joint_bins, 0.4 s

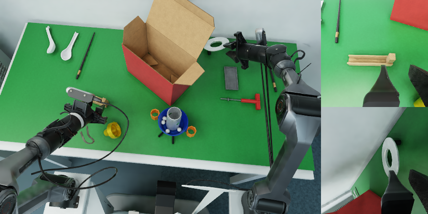R joints -5 128 -92 63 38 0, 551 -233 76, 58 49 -65, -50 -42 -76, 29. L joints -7 71 -16 42 -9 -37, 276 244 81, 68 -19 -71, -29 -96 -1, 42. Camera -30 1 861, 38 2 -93, 7 -100 0

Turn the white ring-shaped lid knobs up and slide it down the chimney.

133 141 115 129 124 131 77 128 128 128 128 128 128 108
